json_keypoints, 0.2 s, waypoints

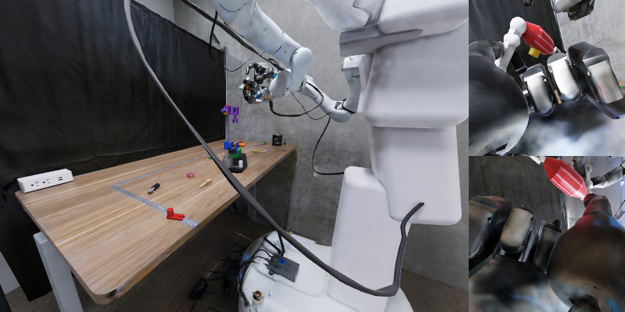R 437 -50 462, 18 85 -50, -88 -8 -46, 45, tips -26 -134 246, -25 -191 246, -5 -143 145, 21 -137 143, 37 -147 131. L 445 29 416, 71 -26 66, 28 -75 -60, 8, tips -38 157 226, -39 177 225, -20 155 132, 0 156 130, 15 166 116. Camera 20 779 294, 52 -82 -26, -84 -54 0
{"right": {"points": [415.9, -151.9, 521.5, 466.2, -47.3, 476.8, 408.4, -52.7, 446.8], "thumb": [-26.4, -133.7, 246.0], "index": [-24.6, -190.9, 246.5], "middle": [-5.1, -142.6, 144.7], "ring": [20.6, -137.5, 143.3], "little": [36.7, -147.4, 131.1]}, "left": {"points": [360.0, 59.6, 336.7, 448.9, 17.9, 407.1, 440.9, 39.2, 424.1], "thumb": [-38.4, 157.2, 225.9], "index": [-39.0, 176.7, 224.9], "middle": [-19.8, 154.7, 132.4], "ring": [0.2, 155.8, 130.3], "little": [14.7, 165.9, 115.8]}}

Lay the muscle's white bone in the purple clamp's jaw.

{"right": {"points": [416.0, -151.8, 521.5, 467.6, -47.2, 477.3, 407.3, -52.8, 446.0], "thumb": [-26.3, -134.1, 245.9], "index": [-24.4, -190.4, 246.4], "middle": [-5.0, -142.4, 144.9], "ring": [20.5, -137.6, 143.2], "little": [36.6, -147.5, 131.0]}, "left": {"points": [365.4, 66.9, 342.6, 450.0, 27.3, 418.6, 443.8, 42.1, 430.5], "thumb": [-38.5, 157.0, 226.0], "ring": [0.2, 155.7, 130.3]}}
